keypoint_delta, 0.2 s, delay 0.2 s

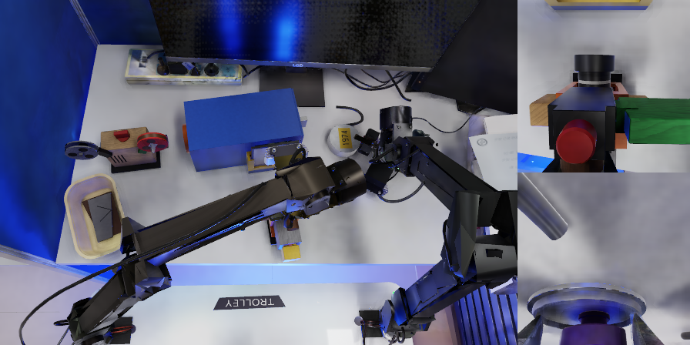R 335 836 391, 23 88 41, -88 1 48, 57. L 76 709 217, -5 96 27, 99 1 16, 22. Camera 856, 2 93 37, 100 -3 0

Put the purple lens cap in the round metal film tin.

R487464493500503497486502501 L501505500479499498522499505
